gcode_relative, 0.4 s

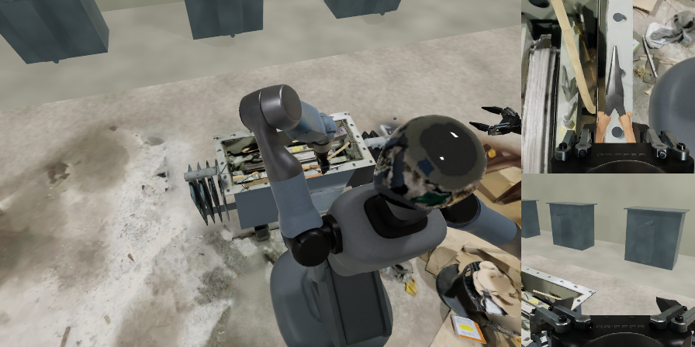R 301 -569 915, 83 48 -29, 50 -86 2, 103. L 357 -38 660, 0 -21 -98, -100 1 0, 46. Camera -167 377 1638, 50 -13 -86, -25 -97 0

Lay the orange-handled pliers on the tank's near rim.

T2 G91 G1 X0.0 Y0.0 Z0.0 A-0.1 B-0.1 C-0.1 S59.9
